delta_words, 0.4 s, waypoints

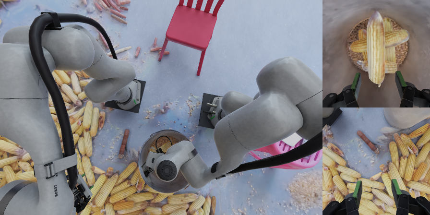R -317 685 -179, 14 97 22, 60 9 -79, 58. L 21 887 -114, 1 100 -3, -49 3 87, 67. Camera 1145, 0 98 20, 100 0 0

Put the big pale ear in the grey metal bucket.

R right 0 open 1 L right 23 up 133 near 6 tipaway 3 cw 1 tipright 4 close 1
